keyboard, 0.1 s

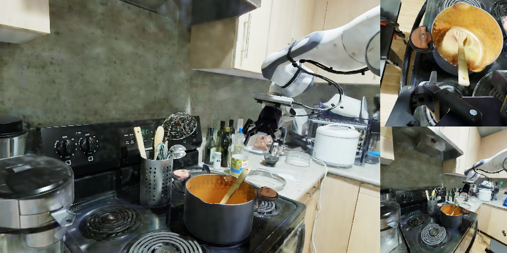R 247 200 773, -40 80 -44, -81 -9 58, 87. Camera 440, 1 17 99, 100 -6 0

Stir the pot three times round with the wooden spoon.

> d1 f1 w4 e1
